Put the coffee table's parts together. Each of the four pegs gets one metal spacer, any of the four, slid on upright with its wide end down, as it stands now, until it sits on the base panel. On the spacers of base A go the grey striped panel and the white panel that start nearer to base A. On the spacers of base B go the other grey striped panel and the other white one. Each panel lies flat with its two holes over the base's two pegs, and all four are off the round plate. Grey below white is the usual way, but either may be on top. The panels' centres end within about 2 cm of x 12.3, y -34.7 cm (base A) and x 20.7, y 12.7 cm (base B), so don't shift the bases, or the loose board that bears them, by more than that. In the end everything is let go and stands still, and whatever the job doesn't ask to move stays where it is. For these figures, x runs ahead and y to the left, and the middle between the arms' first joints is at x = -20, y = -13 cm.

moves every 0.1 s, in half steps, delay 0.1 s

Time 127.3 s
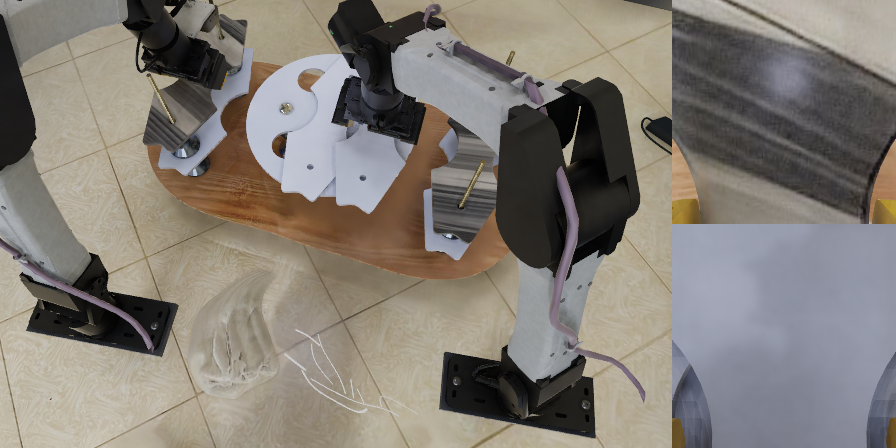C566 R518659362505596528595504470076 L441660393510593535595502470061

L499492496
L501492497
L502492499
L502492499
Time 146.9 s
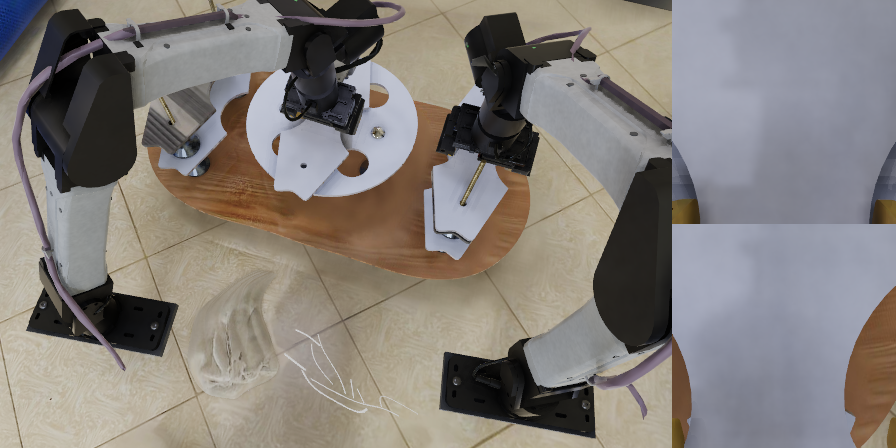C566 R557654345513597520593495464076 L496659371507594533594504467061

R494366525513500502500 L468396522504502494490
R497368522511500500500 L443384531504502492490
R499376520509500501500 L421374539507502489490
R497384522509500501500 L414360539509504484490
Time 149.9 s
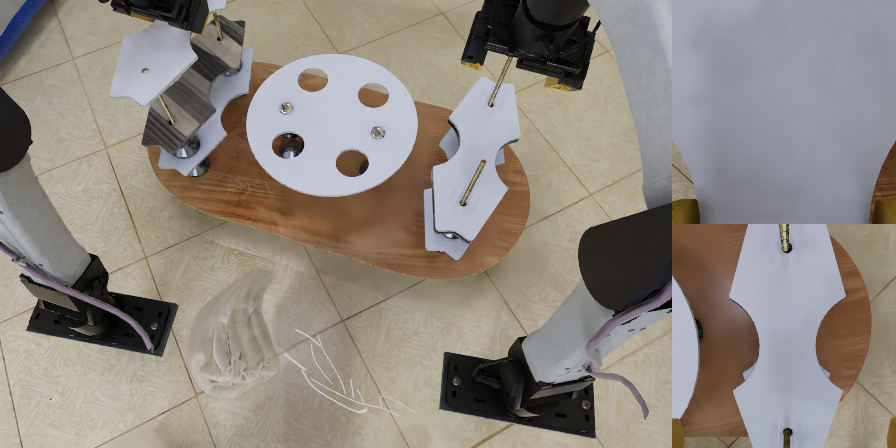C566 R556614349512596526593498464076 L442629392508592538596503471061

L502494499
L502494499
L500494500
L500494500
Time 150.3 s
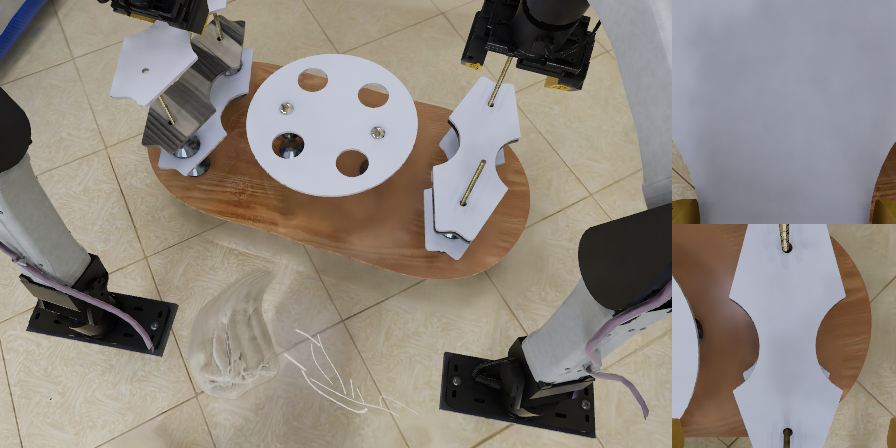C566 R556614349512596526593498464076 L442629393509592538595502470061

L500492500
L500492500
L500494500
L500492500
L500492500
L500492500
L500492500
L500494500
L500494500
L500494500
L500494500
L500494500
L500494500
L500494500
L500494500
L500494500
L500494500
L498498501
L498504501498500501490
L498510501
L498514501496500499490
L498520501494500500490
L499524503492500503490
L501528502491500503490
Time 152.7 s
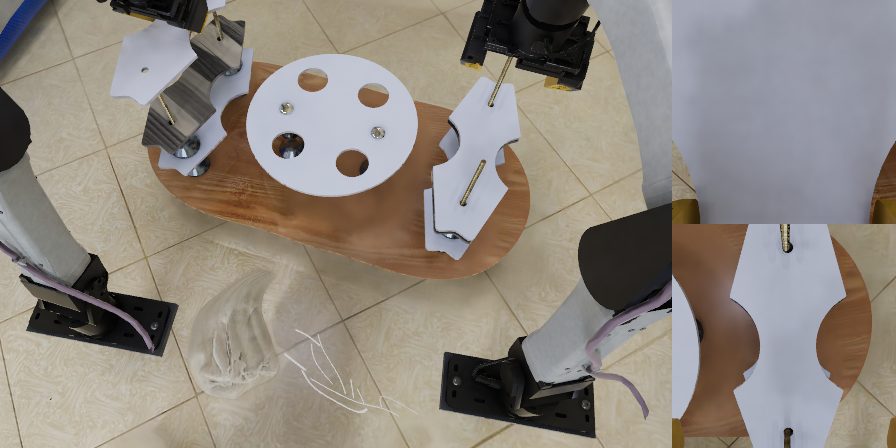C566 R556614349512596526593498464076 L441629393510592538596502471061

L501534504491500503490
L501536504489500504490
L501536504489500504490
L501532504491500503490
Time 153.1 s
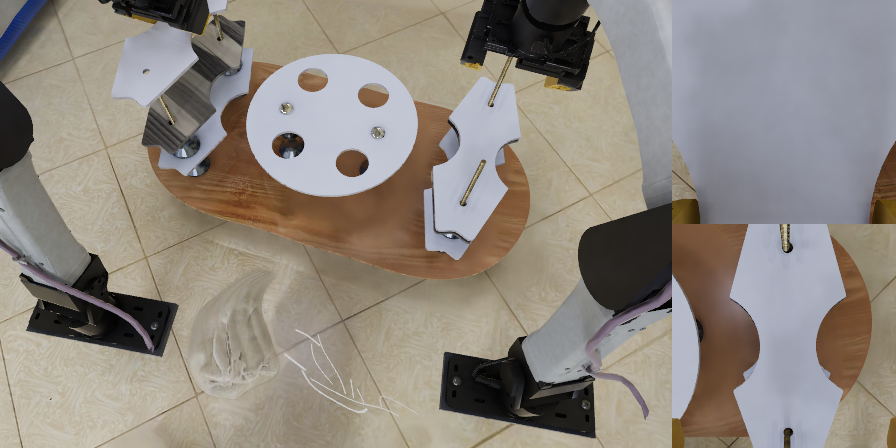C566 R556614349512596526593498464076 L442632393509593536596502471061

L501526502492500503490
L502520499494500502490
L502520499494500502490
L502520499494500502490
L500520500494500502490
L500520500494500502490
L501518502494500502490
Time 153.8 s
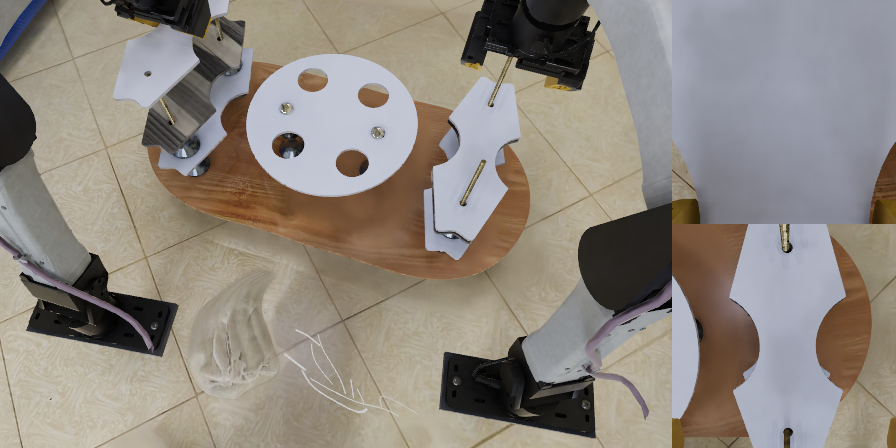C566 R556614349512596526593498464076 L442633393509593535596502471061

L501518502494500502490
L501518502
L501516502
L503514501
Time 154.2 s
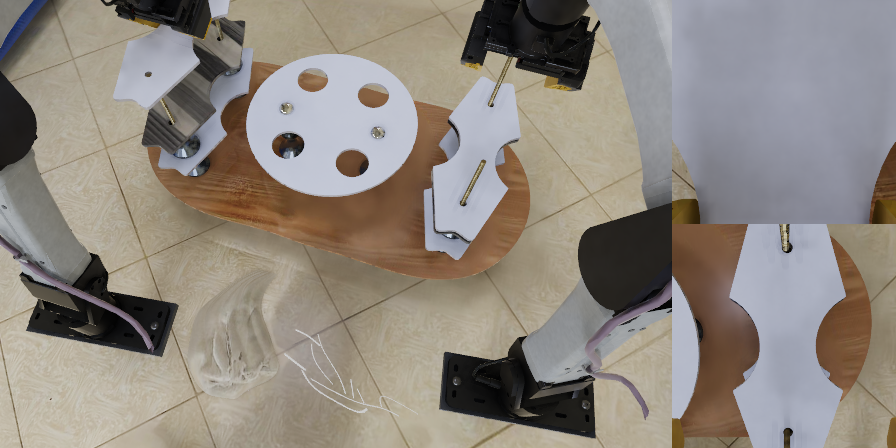C566 R556614349512596526593498464076 L442633393509593534596502471061

L500512500
L500506500
hold
hold
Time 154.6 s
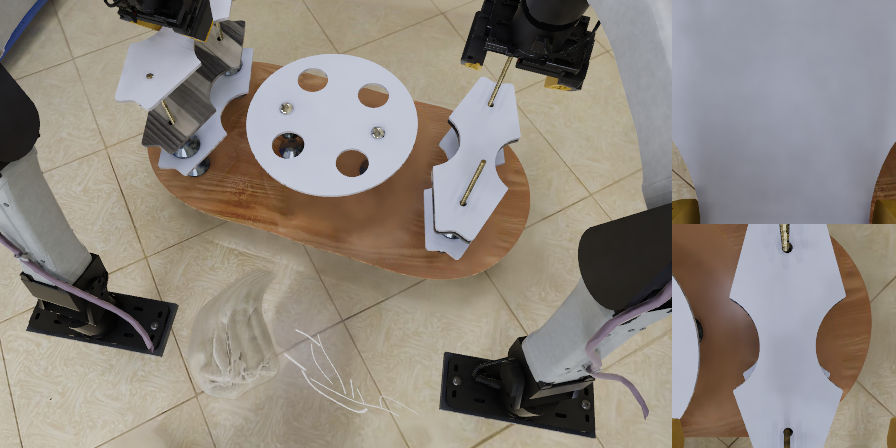C566 R556614349512596526593498464076 L442635394508594533596502471061

L501518497502500499490
L501534496506500500490
L500548494506500500490
L500538494508500499490
L500526494508500497490
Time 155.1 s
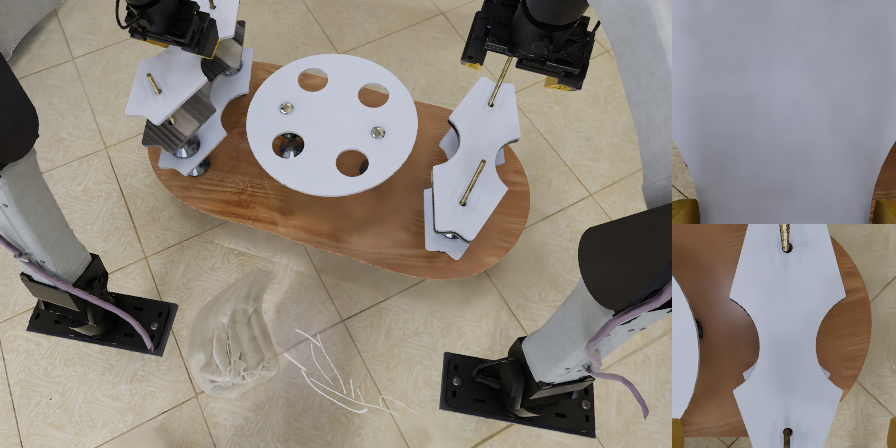C566 R556614349512596526593498464076 L442645394508594533596502470061

L502522493506500498490
L502518493506500498490
L500514494506500498490
L500502494506500498490
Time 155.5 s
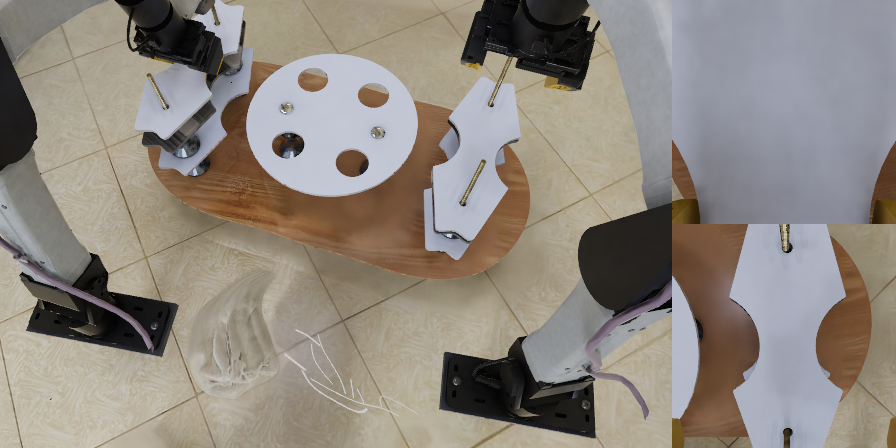C566 R556614349512596526593498464076 L441654393508594533596502470061

L501498496506500498490
L502496499508500499490
L501494497506500498490
L501494497
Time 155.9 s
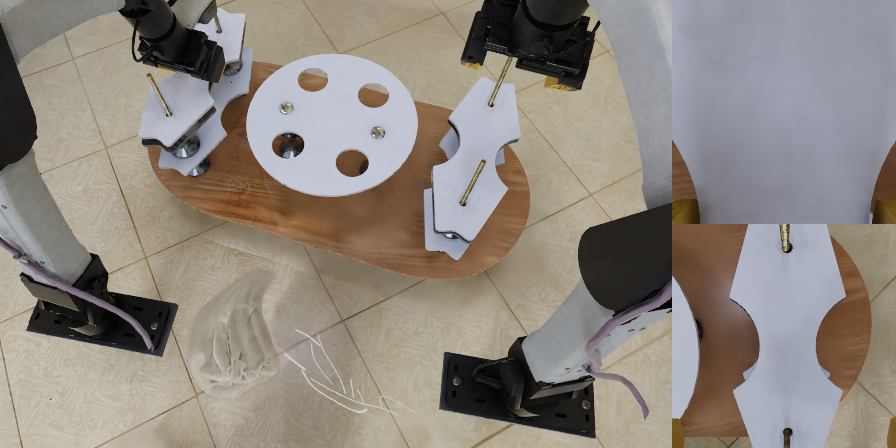C566 R556614349512596526593498464076 L441657393508594533596502470061

L502494499
L502496499
L501498497
L501502497
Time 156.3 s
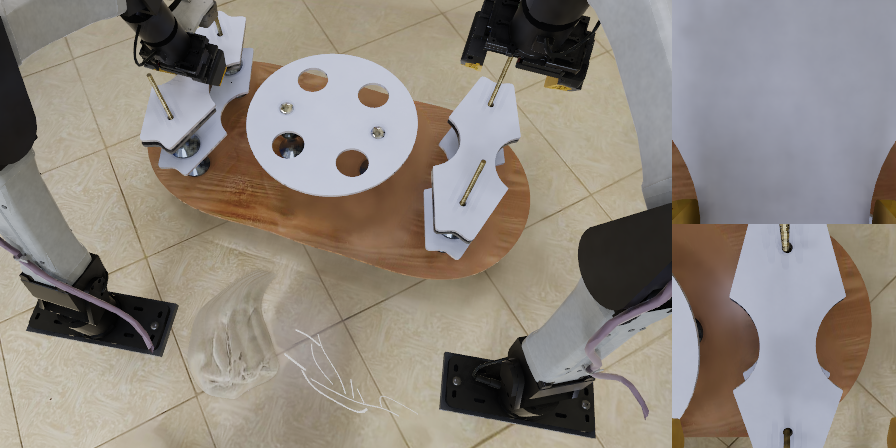C566 R556614349512596526593498464076 L441658393509594534596502470061

L501498497
L501494496
L502494493
L500494494
